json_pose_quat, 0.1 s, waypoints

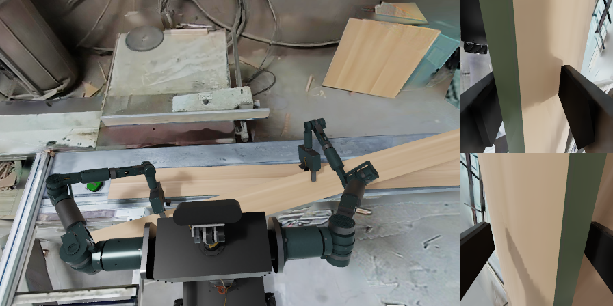R 393 -500 58, -61 -13 -78, 77 17 -62, 70. L 225 264 62, -60 -13 -79, -77 -17 62, 35. Camera -120 -41 1328, 47 -3 -88, -6 -100 0
{"right": {"position": [0.393, -0.500, 0.058], "rotation": [0.206, -0.592, -0.736, 0.255], "gripper": 0.070}, "left": {"position": [0.225, 0.264, 0.062], "rotation": [0.253, 0.738, -0.591, -0.205], "gripper": 0.035}}

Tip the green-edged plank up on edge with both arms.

{"right": {"rotation": [0.206, -0.590, -0.738, 0.255], "gripper": 0.068}, "left": {"position": [0.225, 0.264, 0.061], "rotation": [0.252, 0.741, -0.590, -0.200], "gripper": 0.000}}
